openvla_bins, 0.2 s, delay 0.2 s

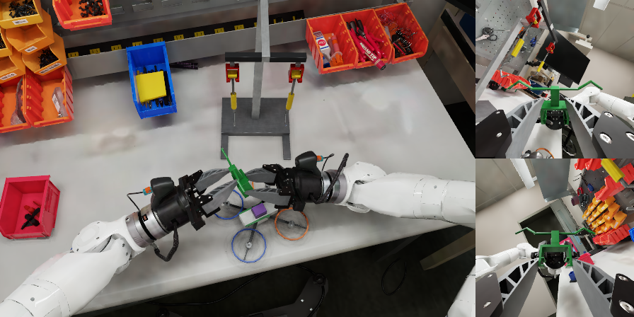R 18 59 781, -93 -5 -36, -28 -52 81, 48. L -14 41 760, 87 -49 -2, 28 53 -80, 34. Camera 916, 0 -47 -88

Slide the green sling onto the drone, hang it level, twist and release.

128 128 128 128 128 128 11 129 127 128 129 127 128 0
